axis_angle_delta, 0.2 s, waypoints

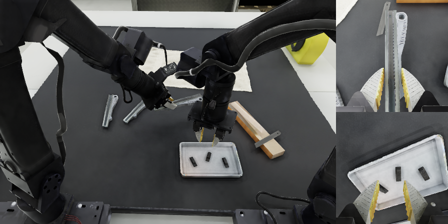R 193 -66 58, -3 2 -100, -37 -93 -1, 29. L 312 32 77, 27 -61 -74, -91 -41 1, 22. Camera -185 19 509, 73 3 -69, 4 -100 0

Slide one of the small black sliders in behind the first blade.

right position: 0.0 -0.9 0.0; rotation: -0.83 -0.40 0.39 2.2; gripper: 3.0
left position: -0.4 0.4 -0.2; rotation: 0.72 0.02 0.70 1.4; gripper: 0.0
